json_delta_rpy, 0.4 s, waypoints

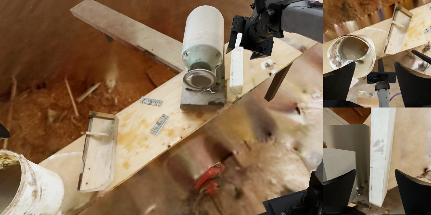R 492 -318 94, 56 7 -83, -36 -88 -31, 87. L 273 357 327, 50 0 -87, 1 -100 0, 87. Camera 14 -8 670, 52 1 -85, -24 -96 -15

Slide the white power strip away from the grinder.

{"right": {"position": {"x": 1.9, "y": 6.5, "z": -48.6}, "rotation": {"roll": 0.1, "pitch": 0.3, "yaw": -0.1}}}
